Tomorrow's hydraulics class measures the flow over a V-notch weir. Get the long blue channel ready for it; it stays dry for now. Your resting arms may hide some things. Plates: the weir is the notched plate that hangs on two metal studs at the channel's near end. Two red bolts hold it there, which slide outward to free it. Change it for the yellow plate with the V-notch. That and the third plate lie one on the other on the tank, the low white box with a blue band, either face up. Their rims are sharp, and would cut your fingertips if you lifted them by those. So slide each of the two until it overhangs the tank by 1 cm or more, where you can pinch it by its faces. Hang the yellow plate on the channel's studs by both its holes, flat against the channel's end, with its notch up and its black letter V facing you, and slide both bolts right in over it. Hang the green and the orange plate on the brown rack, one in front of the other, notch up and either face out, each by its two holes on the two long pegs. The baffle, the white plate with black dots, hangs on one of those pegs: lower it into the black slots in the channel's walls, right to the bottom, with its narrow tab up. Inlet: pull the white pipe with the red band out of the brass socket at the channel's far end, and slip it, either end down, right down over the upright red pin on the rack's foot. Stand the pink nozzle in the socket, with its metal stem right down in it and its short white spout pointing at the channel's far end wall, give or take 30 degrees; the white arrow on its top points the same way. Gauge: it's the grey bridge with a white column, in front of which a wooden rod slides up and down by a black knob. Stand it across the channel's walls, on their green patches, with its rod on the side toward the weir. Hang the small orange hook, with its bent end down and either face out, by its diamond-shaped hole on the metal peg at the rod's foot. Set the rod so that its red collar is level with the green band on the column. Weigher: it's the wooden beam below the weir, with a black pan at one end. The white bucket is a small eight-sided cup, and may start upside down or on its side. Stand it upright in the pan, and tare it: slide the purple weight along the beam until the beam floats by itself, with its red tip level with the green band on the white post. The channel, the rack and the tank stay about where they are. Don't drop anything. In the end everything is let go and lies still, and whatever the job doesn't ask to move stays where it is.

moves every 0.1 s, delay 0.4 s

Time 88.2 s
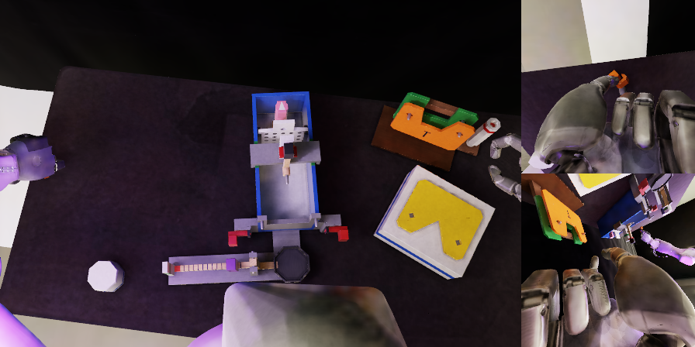C574 R601694308449579533479526406025e633660192 L378751326459585533582518555007e401647252

L554474500502501490495e498472488
L559474500503502489495e501474491
L559474501503502489495
L559475500502502489495
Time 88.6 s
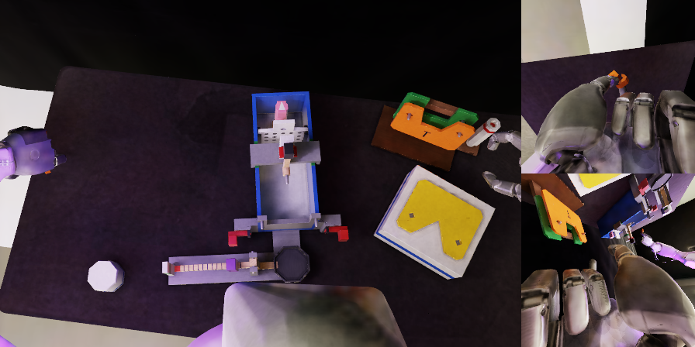C574 R601694308449579533479526406037e633660192 L388739325465587534583512554007e398638247

L559475500502502489495
L559475500503501489495
L559475500503501489495
R487503505493496501500 L559475499502502489495
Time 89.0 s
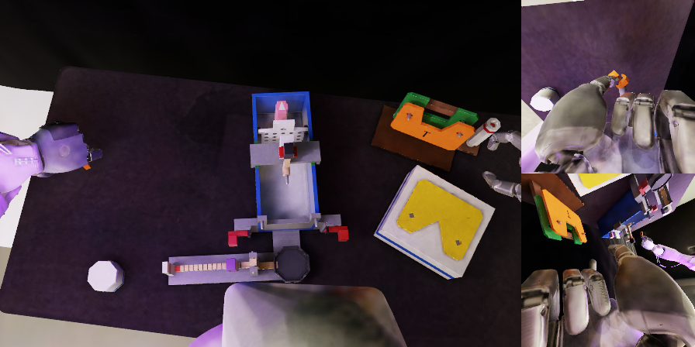C574 R601694308449579533479526406037e633660192 L414728324481591537585496552007e397630242

R474506510487491503500 L559475499502502489495
R454504512488490512500 L560476500502502489495
R440501511490492519500 L559476500502502490495
R436502510491493521500 L559476499502502490495
